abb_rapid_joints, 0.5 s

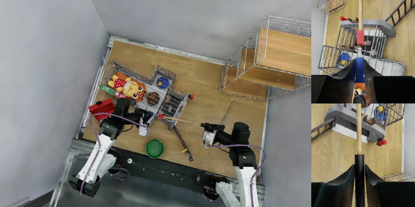R joints 13 71 66 -46 -43 -77, 290 -149 224, 30 77 -57, 87 2 49, 18. L joints -11 67 62 -42 52 74, 279 142 234, 28 -85 -45, -87 -2 -50, 14. Camera 172 93 1117, 19 4 -98, 23 -97 0
T_ROB_R: MoveAbsJ [12.6,70.8,66.1,-46.5,-43.3,-77.1], vmax, fine, tool0;
T_ROB_R: g_MoveTo 18.1;
T_ROB_L: MoveAbsJ [-10.8,67.5,62.3,-41.7,51.7,74.4], vmax, fine, tool0;
T_ROB_L: g_MoveTo 13.6;

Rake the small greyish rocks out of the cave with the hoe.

T_ROB_R: MoveAbsJ [12.7,70.7,66.1,-46.2,-42.8,-76.6], vmax, fine, tool0;
T_ROB_R: g_MoveTo 0.0;
T_ROB_L: MoveAbsJ [-13.5,68.7,61.2,-37.7,49.7,70.8], vmax, fine, tool0;
T_ROB_L: g_MoveTo 0.0;
